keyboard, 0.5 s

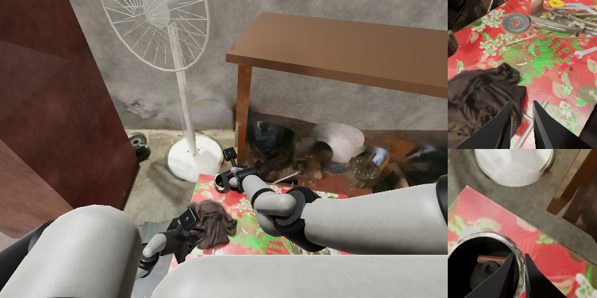R 23 715 528, -24 78 59, 93 0 37, 10. L -64 644 267, 73 55 41, 49 -1 -87, 19. Base. Camera 797, 0 72 69, 100 0 0

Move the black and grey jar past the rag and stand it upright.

R> a4 f15 w15 x10 L> a1 f2 s1
